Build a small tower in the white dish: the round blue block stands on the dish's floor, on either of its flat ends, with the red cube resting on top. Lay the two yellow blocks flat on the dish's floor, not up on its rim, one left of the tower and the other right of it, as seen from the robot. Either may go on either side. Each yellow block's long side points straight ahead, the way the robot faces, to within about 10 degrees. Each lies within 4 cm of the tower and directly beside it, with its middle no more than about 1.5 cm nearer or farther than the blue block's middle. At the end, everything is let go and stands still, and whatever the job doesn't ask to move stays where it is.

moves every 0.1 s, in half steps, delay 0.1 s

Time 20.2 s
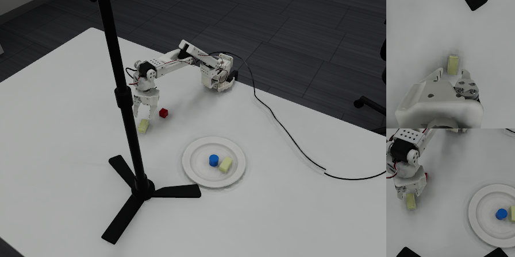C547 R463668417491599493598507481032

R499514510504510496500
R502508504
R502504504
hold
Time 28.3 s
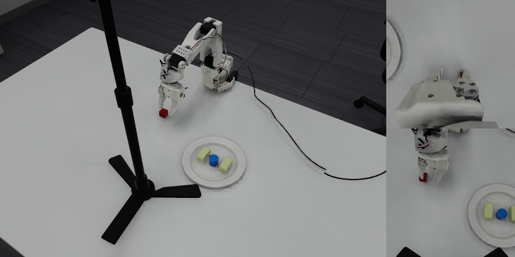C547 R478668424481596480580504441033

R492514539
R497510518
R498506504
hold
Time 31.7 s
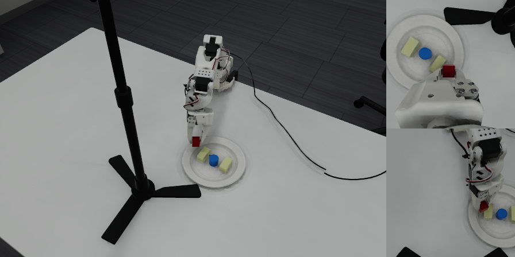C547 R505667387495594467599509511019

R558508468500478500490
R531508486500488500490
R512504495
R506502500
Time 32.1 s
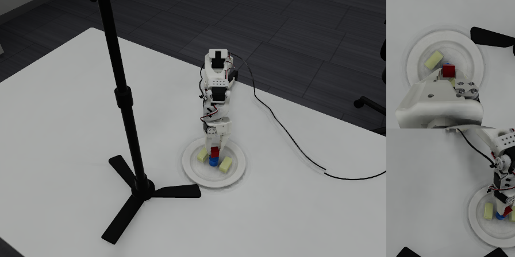C547 R512669382498594466598509520019

R506500500
R506500502
R506500502
R506500500
R506502500
R506500502
R506500502
R506500500
R506502502
R506502502
R506500500
R508504500
R508508500
R508516502504498500490
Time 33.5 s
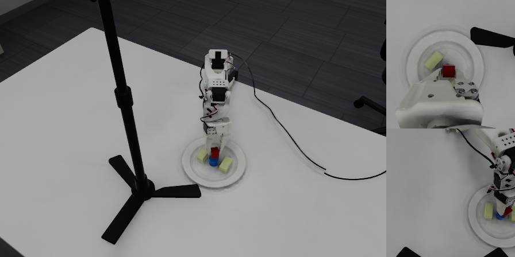C547 R512669382498594466597509520019

R508520500506498500490
R508518500506498500490
R508512500
R506506502502496500514
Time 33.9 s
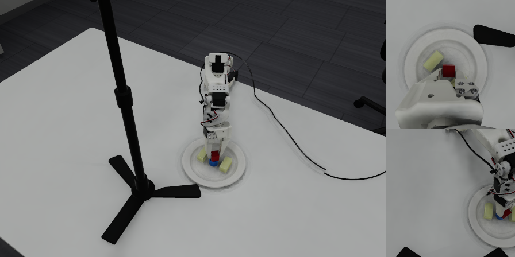C547 R513672382498595468597509521019

R506504502502498500509
R506502502502498500506
R506500502
R506502502
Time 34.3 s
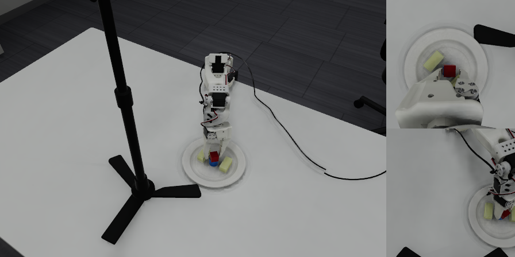C547 R513672382498595468597509521028

R506502500
R506490500
R506480502
R506462502496498500500
R506452502494498500500
R507448524500498500500
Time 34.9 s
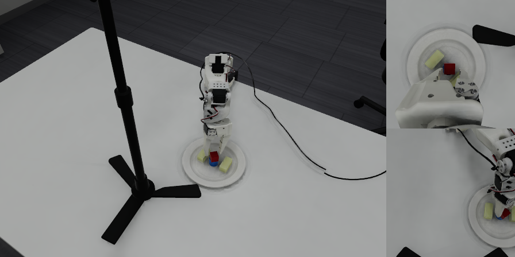C547 R513666383498595468597509521028

R509454544
R510474564504498500500
R510490572
R508496564
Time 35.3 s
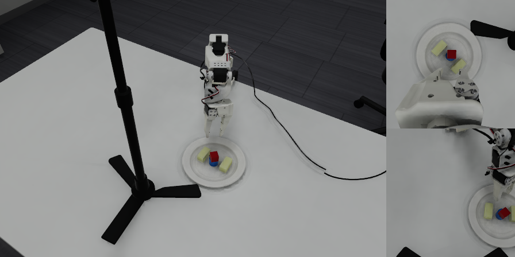C547 R513659394499595469597508521028

R507498548
R507500524
R506500508
R506500502
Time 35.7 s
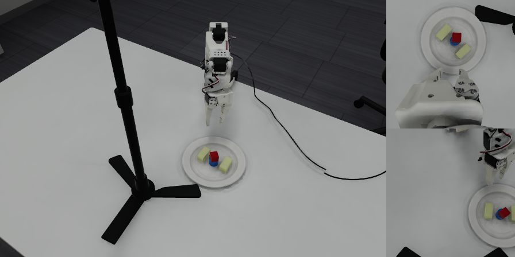C547 R514659400499595470597508521028

R504500500
R504500500
R504500500
R504500500
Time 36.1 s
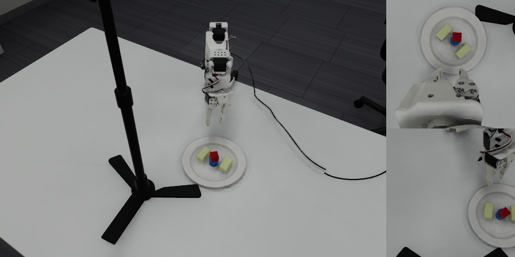C547 R514659400499595469597508521028

R504500500
R506500500
R504500500
R504500500
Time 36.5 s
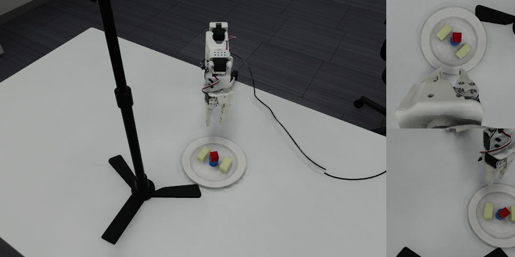C547 R514659400499595469597508521028

R504500500
R504500500
R504500500
R504500500
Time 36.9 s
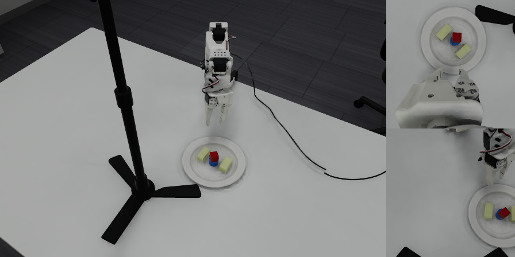C547 R514659400499595469597508521028

R504500500
R504498500
R504500500
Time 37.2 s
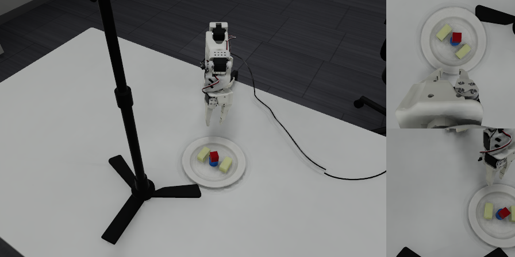C547 R514659400499595469597508521028

R504500500
R504500500
R504500500
R504500500
R506500500
done
